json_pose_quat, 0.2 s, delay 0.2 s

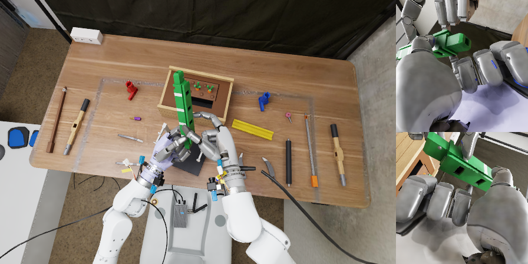R 505 -11 350, 36 93 -9, -77 35 54, 47, tips -66 -132 232, -65 -191 233, -30 -142 132, -9 -145 128, 10 -152 121. L 483 -4 311, 15 -75 64, 77 -32 -55, 27, tips -55 155 215, -55 194 217, -24 158 120, -4 160 116, 15 166 107. Camera 337 -46 882, 26 2 -96, 8 -100 0
{"right": {"position": [0.505, -0.011, 0.350], "rotation": [0.426, -0.229, 0.702, 0.523], "gripper": 0.047, "thumb": [-0.066, -0.132, 0.232], "index": [-0.065, -0.191, 0.233], "middle": [-0.030, -0.142, 0.132], "ring": [-0.009, -0.145, 0.128], "little": [0.010, -0.152, 0.121]}, "left": {"position": [0.483, -0.004, 0.311], "rotation": [0.419, 0.120, 0.404, -0.804], "gripper": 0.027, "thumb": [-0.055, 0.155, 0.215], "index": [-0.055, 0.194, 0.217], "middle": [-0.024, 0.158, 0.120], "ring": [-0.004, 0.160, 0.116], "little": [0.015, 0.166, 0.107]}}

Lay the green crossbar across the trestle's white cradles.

{"right": {"position": [0.510, 0.003, 0.349], "rotation": [0.427, -0.231, 0.701, 0.522], "gripper": 0.046}, "left": {"gripper": 0.000}}
